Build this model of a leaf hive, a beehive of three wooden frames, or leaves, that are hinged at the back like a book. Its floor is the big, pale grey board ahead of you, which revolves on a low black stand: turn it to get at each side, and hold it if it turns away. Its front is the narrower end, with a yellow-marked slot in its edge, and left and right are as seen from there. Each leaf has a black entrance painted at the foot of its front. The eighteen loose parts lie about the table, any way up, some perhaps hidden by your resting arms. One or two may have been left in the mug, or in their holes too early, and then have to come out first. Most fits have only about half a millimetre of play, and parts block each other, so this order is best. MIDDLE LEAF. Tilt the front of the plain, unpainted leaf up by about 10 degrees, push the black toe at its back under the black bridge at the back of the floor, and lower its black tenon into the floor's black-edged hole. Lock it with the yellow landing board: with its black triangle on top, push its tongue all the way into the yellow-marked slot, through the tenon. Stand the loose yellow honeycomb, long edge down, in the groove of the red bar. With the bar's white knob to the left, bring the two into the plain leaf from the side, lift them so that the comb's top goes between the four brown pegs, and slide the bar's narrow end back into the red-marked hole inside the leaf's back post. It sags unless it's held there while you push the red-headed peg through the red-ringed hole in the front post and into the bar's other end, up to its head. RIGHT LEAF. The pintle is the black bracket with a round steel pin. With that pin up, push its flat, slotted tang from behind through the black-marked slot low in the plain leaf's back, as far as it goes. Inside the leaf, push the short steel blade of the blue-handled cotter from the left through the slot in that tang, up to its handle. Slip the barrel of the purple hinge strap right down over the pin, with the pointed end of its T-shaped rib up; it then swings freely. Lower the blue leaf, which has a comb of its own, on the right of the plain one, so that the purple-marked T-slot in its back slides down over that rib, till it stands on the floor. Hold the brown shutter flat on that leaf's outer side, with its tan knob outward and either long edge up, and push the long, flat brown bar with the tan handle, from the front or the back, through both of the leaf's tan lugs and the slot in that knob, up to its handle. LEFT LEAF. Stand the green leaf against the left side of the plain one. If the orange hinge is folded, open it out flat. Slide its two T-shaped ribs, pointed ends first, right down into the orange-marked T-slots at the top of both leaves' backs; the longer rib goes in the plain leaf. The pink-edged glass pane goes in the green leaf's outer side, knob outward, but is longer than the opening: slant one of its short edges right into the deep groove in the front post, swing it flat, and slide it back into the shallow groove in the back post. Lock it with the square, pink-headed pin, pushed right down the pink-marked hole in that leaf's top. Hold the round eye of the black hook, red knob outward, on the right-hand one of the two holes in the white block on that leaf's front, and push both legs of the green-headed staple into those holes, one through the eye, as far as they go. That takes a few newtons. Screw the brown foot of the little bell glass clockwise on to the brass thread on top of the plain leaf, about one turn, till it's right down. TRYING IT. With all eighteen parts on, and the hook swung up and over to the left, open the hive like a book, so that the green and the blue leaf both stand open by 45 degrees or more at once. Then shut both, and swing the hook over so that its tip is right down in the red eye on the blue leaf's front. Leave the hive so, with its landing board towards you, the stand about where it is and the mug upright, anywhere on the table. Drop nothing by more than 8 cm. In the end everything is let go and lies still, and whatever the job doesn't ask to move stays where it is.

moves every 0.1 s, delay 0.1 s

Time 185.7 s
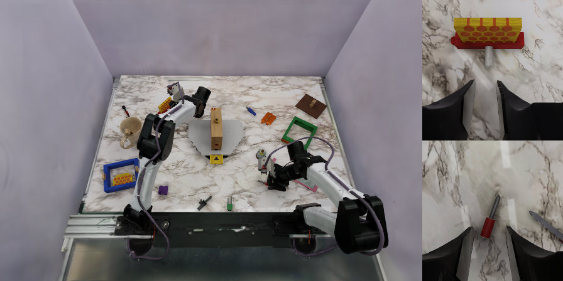C560 R560734333438578506508499600042 L457729420431550553561500579027

R503509496 L500498501
R503508496 L500498501
R502505498
R501502500
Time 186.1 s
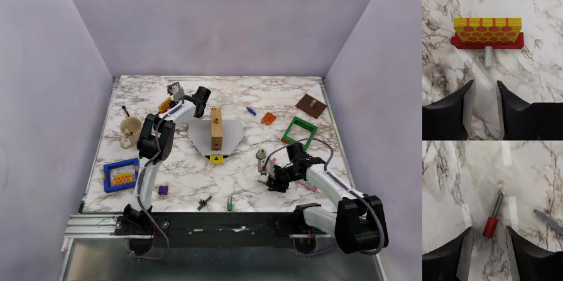C560 R561736332439579505509500600042 L457728420431550553561500579027

hold
hold
hold
hold
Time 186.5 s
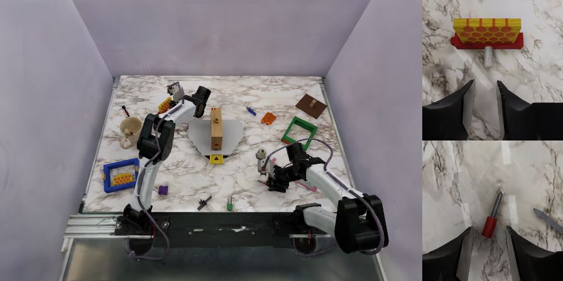C560 R561736332440580506509500600042 L458728420431550553561500579027

R500500500500500501460
R500500500500500501460
R500500500500500501472
R500500500500500501487
